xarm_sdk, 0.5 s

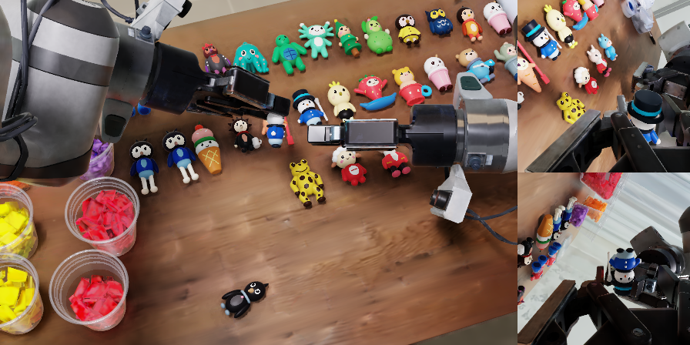R 392 -150 157, 36 93 -12, -43 27 86, 59. L 440 -110 165, -22 -85 -48, -49 -33 81, 38. Camera -20 44 864, 47 -14 -87, -28 -96 0
right.set_servo_cartesian([392.3, -150.5, 156.6, 97.6, 29.5, 162.8])
right.set_gripper_position(567)
left.set_servo_cartesian([440.0, -110.0, 165.2, 120.9, -20.2, -26.0])
left.set_gripper_position(364)

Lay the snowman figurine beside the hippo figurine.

right.set_servo_cartesian([404.8, -119.5, 151.6, 98.3, 29.5, 163.2])
left.set_servo_cartesian([440.0, -110.0, 165.2, 121.1, -20.1, -25.9])
left.set_gripper_position(0)
